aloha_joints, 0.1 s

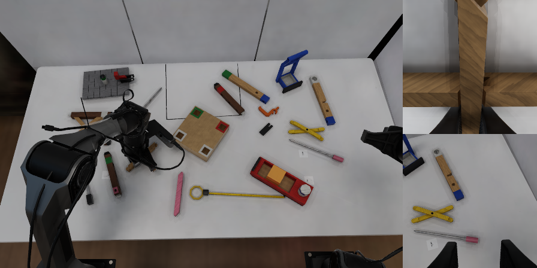R joints -17 49 -55 -1 54 1, 242 -379 316, 65 -22 -73, -31 -95 1, 30. L joints -21 120 -73 9 59 19, 316 211 16, -18 18 -97, -72 -69 0, 11. Camera 1 4 861, 43 1 -90, -3 -100 -2
[-0.365, 2.098, -1.271, 0.158, 1.026, 0.338, 0.11, -0.297, 0.864, -0.955, -0.013, 0.940, 0.023, 0.30]

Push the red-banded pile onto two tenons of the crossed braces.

[-0.365, 2.098, -1.271, 0.158, 1.026, 0.338, 0.00, -0.286, 0.870, -0.953, -0.016, 0.937, 0.025, 0.32]
